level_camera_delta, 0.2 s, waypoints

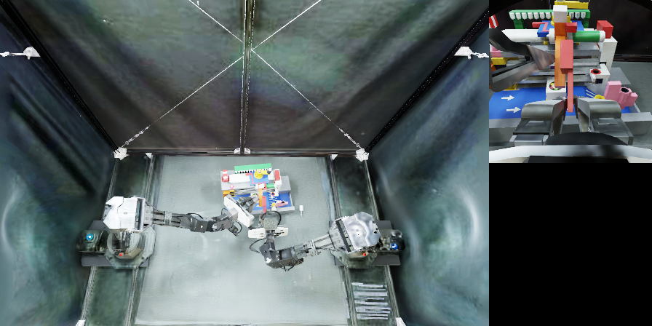R 115 1101 312, -6 37 93, 100 0 6, 5. L 78 1069 357, 76 34 56, 65 -31 -69, 0. Camera 1219, 3 90 43, 100 -3 0

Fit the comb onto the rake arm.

R491499497501497501495 L500500500500500500500
